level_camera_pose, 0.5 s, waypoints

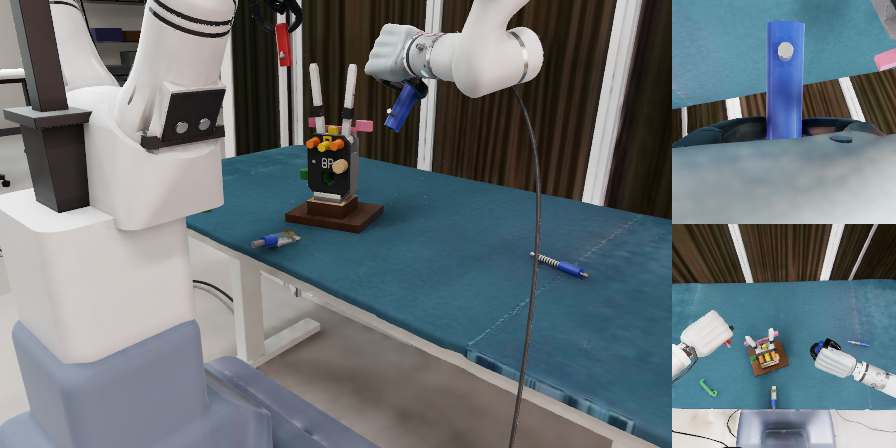R 125 94 878, 36 69 63, -73 -21 65, 23, tips -9 99 119, -26 118 148, -24 69 86, -40 74 73, -55 78 62. L -108 -2 1102, 14 88 45, 99 -9 -13, 23, tips -13 96 119, 3 119 149, 10 72 83, 28 75 80, 45 79 71. Camera 377, 0 35 94, 100 0 0
R531524470536569563427479565023t500500500i500500500m500500500r500500500l500500500 L473500526514588545599491487023t500500500i500500500m500500500r500500500l500500500

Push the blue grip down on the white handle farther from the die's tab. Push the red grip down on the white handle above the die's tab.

R526507484539548578417482552000i500499500 L485494518528586543592489461000
